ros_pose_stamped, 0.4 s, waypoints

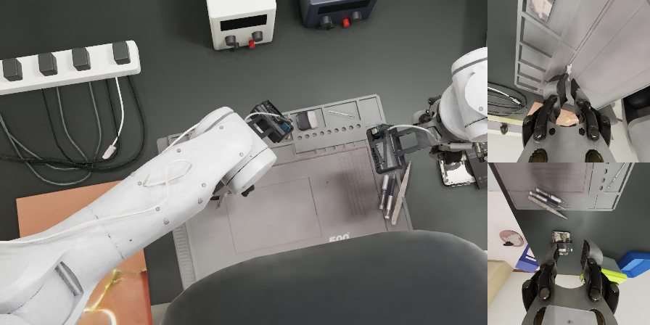R 342 -301 135, -1 0 -100, 100 6 -1, 44. L 345 21 42, 1 2 -100, -83 -55 -2, 4. Camera 190 26 1078, 17 -3 -99, -16 -99 0
right_pose: {position: {x: 0.3418, y: -0.3010, z: 0.1352}, orientation: {x: -0.685, y: -0.729, z: 0.006, w: 0.003}}
right_gripper: {position: 0.0437}
left_pose: {position: {x: 0.3447, y: 0.0213, z: 0.0418}, orientation: {x: -0.881, y: 0.473, z: 0.001, w: 0.011}}
left_gripper: {position: 0.0038}

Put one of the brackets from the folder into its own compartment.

right_pose: {position: {x: 0.3418, y: -0.3007, z: 0.1352}, orientation: {x: -0.686, y: -0.728, z: 0.006, w: 0.003}}
right_gripper: {position: 0.0447}
left_pose: {position: {x: 0.3628, y: -0.0270, z: 0.0375}, orientation: {x: -0.842, y: 0.540, z: -0.001, w: 0.007}}
left_gripper: {position: 0.0000}
